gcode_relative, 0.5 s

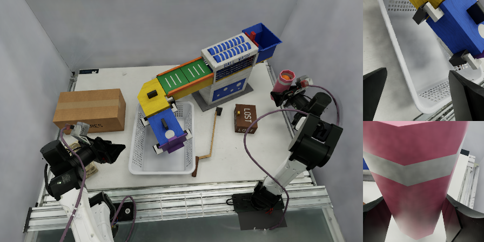R 440 -467 163, 93 37 -4, 37 -92 8, 61. L 203 242 213, 75 -61 -26, -45 -76 48, 83. Camera -141 10 932, 51 -3 -86, -7 -100 -1

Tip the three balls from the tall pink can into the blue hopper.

T1 G91 G1 X37.8 Y-25.6 Z108.8 A-15.2 B0.5 C-8.4 S20.7
T2 G91 G1 X0.0 Y0.0 Z0.0 A0.0 B0.0 C0.0 S83.6
